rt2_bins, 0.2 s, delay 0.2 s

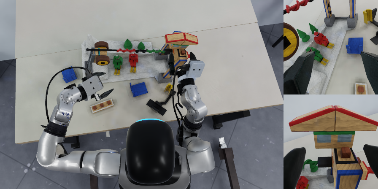R 371 -125 218, 100 9 -1, 8 -95 -29, 76. L 290 150 181, 50 -73 -46, -86 -41 -29, 61. Camera -32 36 1013, 31 -1 -95, -4 -100 0

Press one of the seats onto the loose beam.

0 128 128 128 128 128 128 14 132 150 120 163 123 106 62
